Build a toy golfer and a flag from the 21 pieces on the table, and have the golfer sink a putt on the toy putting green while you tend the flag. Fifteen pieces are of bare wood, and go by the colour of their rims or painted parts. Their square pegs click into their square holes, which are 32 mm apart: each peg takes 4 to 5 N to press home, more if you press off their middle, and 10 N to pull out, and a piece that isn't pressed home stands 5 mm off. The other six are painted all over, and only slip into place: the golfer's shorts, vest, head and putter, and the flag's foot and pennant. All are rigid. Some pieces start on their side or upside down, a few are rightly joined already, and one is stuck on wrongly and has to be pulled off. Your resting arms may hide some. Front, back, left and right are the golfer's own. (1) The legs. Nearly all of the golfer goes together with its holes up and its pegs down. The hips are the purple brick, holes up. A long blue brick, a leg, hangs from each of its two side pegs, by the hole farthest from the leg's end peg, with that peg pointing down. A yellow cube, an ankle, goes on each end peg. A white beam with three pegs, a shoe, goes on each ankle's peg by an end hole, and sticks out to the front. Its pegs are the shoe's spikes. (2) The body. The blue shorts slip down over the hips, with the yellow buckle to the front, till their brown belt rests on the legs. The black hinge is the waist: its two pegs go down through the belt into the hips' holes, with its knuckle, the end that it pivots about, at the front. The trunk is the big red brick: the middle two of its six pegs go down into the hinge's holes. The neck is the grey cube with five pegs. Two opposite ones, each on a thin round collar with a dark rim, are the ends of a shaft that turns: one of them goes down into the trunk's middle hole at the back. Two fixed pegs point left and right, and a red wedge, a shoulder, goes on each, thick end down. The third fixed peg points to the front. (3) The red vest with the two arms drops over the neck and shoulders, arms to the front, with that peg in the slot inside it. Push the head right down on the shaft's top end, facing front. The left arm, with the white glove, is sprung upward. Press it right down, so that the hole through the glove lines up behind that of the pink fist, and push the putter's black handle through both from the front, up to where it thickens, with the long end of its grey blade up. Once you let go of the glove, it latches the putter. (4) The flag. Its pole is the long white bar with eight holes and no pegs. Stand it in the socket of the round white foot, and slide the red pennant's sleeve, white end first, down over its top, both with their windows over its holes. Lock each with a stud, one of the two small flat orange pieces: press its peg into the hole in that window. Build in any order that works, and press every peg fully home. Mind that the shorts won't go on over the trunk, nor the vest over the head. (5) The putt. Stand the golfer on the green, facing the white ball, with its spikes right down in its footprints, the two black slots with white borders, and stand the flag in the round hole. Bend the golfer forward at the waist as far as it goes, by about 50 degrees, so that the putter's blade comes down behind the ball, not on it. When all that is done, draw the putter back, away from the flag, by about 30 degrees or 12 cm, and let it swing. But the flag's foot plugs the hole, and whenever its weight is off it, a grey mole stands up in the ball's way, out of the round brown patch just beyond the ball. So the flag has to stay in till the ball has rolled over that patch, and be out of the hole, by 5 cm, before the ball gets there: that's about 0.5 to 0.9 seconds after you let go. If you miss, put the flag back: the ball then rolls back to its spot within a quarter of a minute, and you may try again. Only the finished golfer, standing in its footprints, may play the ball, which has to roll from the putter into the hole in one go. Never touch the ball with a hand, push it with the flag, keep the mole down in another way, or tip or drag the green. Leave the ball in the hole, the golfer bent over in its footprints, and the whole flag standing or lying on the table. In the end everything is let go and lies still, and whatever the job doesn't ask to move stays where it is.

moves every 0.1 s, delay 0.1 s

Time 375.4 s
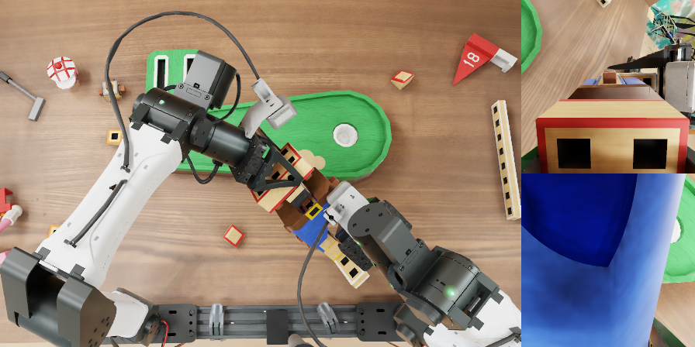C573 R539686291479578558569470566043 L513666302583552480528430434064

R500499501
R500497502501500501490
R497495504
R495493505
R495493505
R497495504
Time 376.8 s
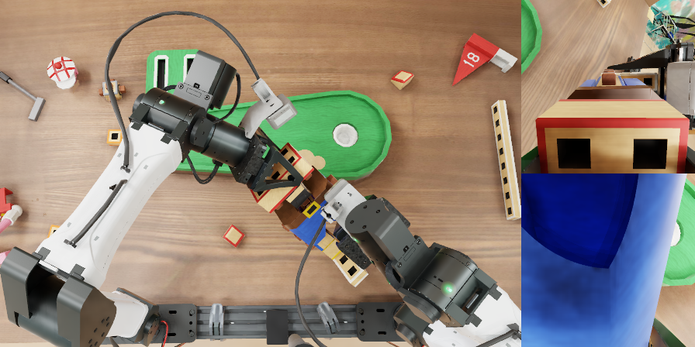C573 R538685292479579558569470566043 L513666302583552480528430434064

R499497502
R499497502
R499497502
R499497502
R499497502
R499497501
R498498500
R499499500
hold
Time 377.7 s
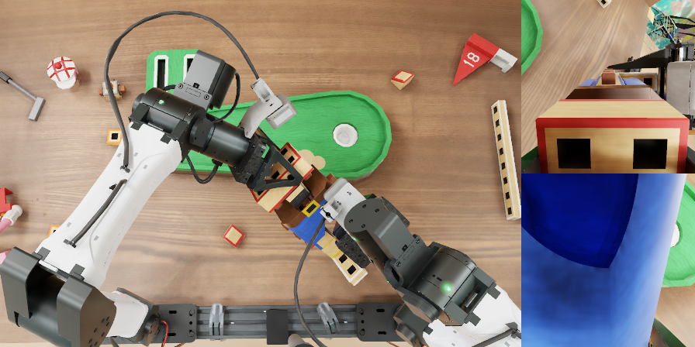C573 R538685293479578558569469566043 L512666303583552480528430435064

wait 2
R498498500
R497498500
R498497499
R498497499500501500490
R498497499
R499499498
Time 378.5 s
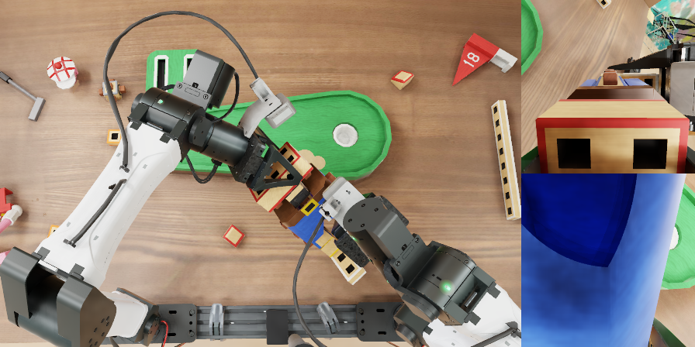C573 R537684293479578559569470565043 L512665303583552480528429435064

R501501498
R500500498
R501501498
R502501499
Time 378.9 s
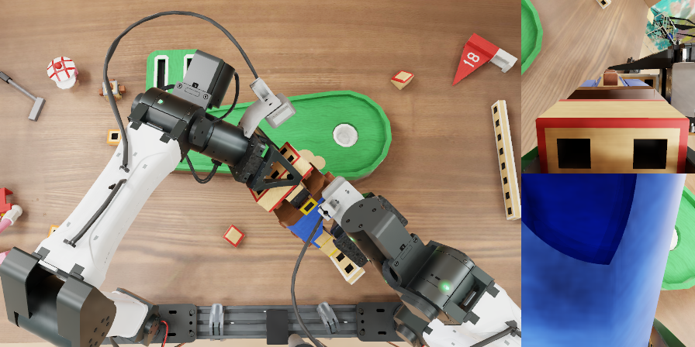C573 R536684293479578559569469565043 L512666303583552480528430435064

R502501499
R502501499
R502501498
R501501498
R502501498
R502501499
R502501499
R502501498
R501501498
R502501499
R502501499
R502501498
R501501498
R502501499
R502501499
R502501499
R502501498
R499497499500501500490 L501502499499500501490
R497494501500501502490 L501504498
R496491502501501503490 L502505497498501502490
R494487502502501505490 L502506495498501502490
R492484503502501506490 L503507494497502502490
R490481504503501507490 L504509493497502502490
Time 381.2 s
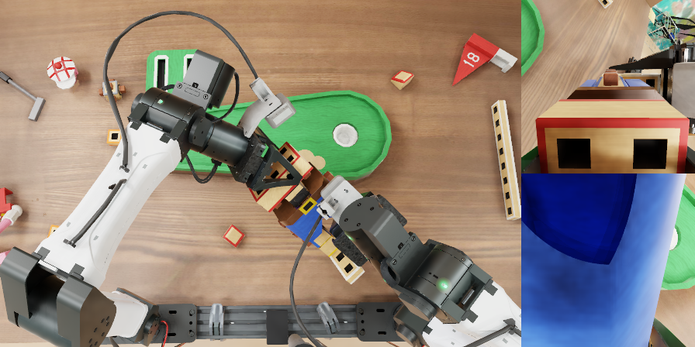C573 R536684293480579558569469565043 L512666303583552480529430435064

R489479504503501509490 L504510493496502502490
R488476505504501510490 L504511491496503502490
R486473505505501511490 L505513490495503503490
R485470506505501513490 L505514489495503503490
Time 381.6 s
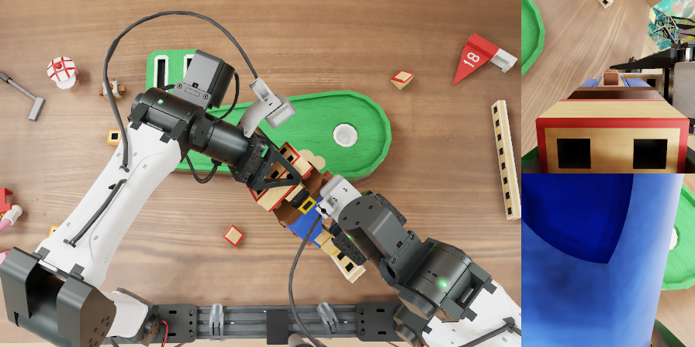C573 R536684293480579559569469565043 L512666303583552480529430435064

R483467506506501514490 L506516488494504504490
R482465507506502515490 L506518488494504504490
R481462508506502516490 L506520487493504504490
R480460508507502517490 L506521487493504505490
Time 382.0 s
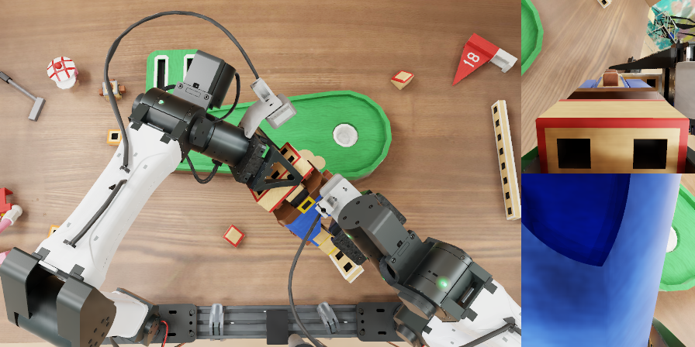C573 R536683293480579558569470565043 L512666303583552480528430435064

R478457509508502518490 L506523485492504505490
R476454510508502519490 L507524484492505506490
R475450510509502521490 L507526483491505506490
R473447511509501522490 L508527482491505506490
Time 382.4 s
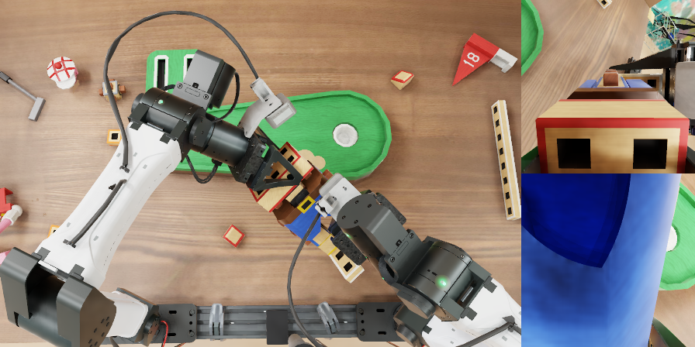C573 R536683293480579558569470565043 L512666303583552480528430435064

R472444511510501523490 L508529481491506507490
R500500500500500500490 L500500500500500500490
hold
R498497501
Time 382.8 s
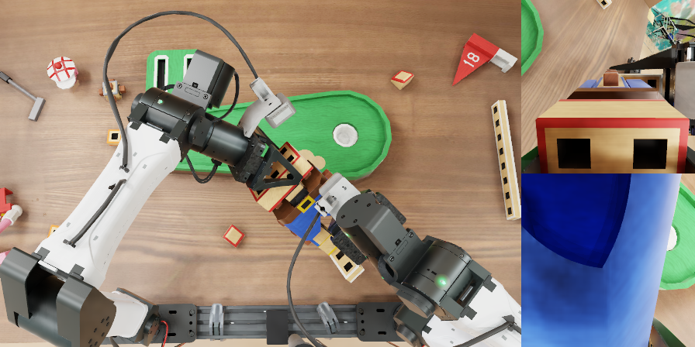C573 R536683293480579558569470565043 L512665303583552480528430435064

R497497501 L501501498
R497497501 L501501498499500500525
R497497501 L501501499499500500525
R498498500 L501501499499500500516
hold
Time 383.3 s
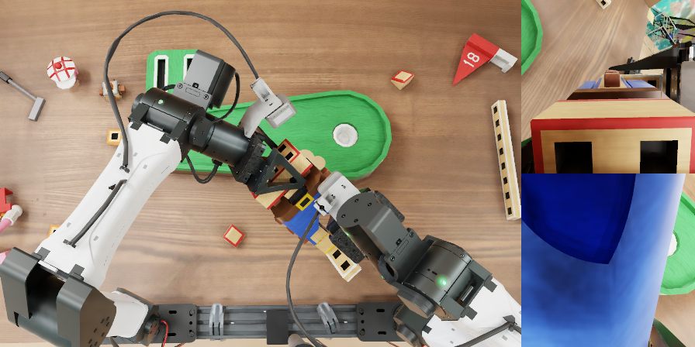C573 R535682294478578559570470565043 L512665303583552480528430435087

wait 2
L490492505500499500500
L479483511501498499500
L478479515504498497500
L473483522507496496500
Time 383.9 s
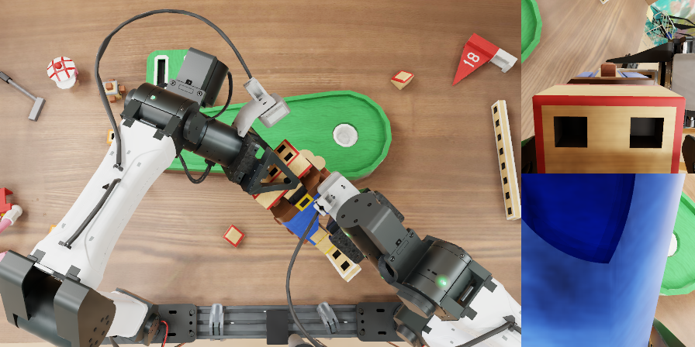C573 R534682294478578559570470565043 L509663303583552480530428437087

L469491521506494497500
L472494519505495498500
L471499520506493498493
L469503521507491498493
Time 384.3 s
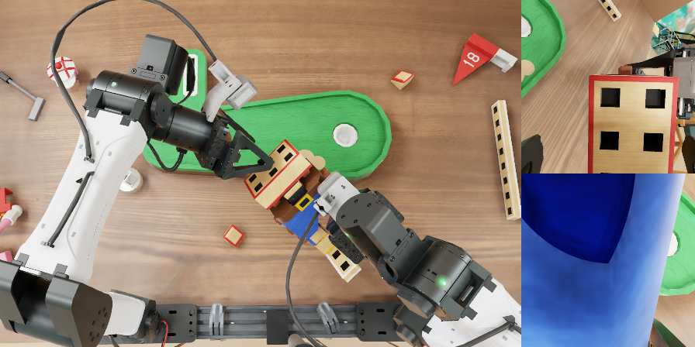C573 R534682294478578559570471565043 L498660309585551489534431436085

L464508522506488498500
L464514519505488498494
L466517519504488498494
L467519519503488498500
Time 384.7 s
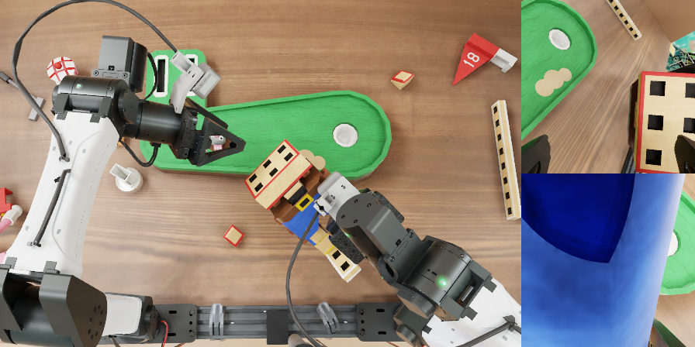C573 R535682294478578558570471565043 L487663318586550506542434438076

L476515512501491499500
L478517511500492499495
L478520512500492498495
L474526515498490498500
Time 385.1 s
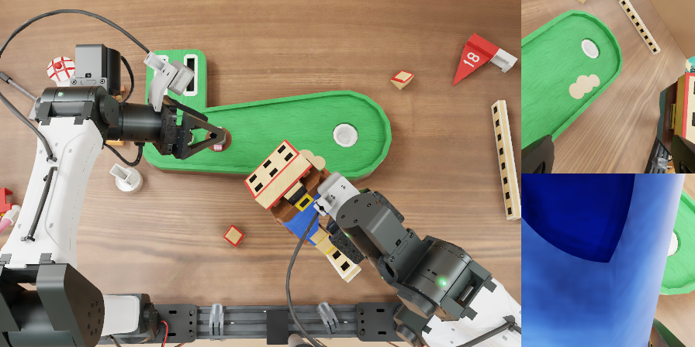C573 R535682294478578558570471565043 L480668323586549515548436440073

L473529515497490498500
R492497513503503502490 L472531517496489498500
R483494525506505504490 L470534517496488497500
R477493534508507505490 L468534517496487497500
